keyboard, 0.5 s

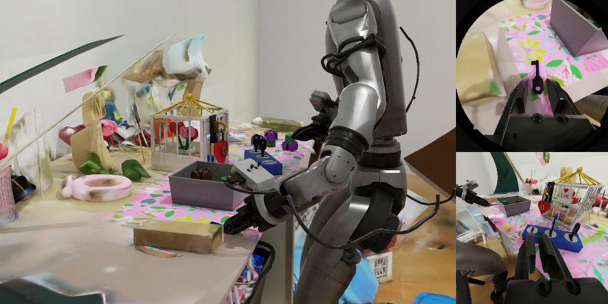R 163 291 1318, -84 14 -52, -52 -1 85, 7. L 9 359 916, -64 57 52, 63 -1 78, 30. Camera 368, 0 24 97, 100 0 0

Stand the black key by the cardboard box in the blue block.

L> d1 f1 x30
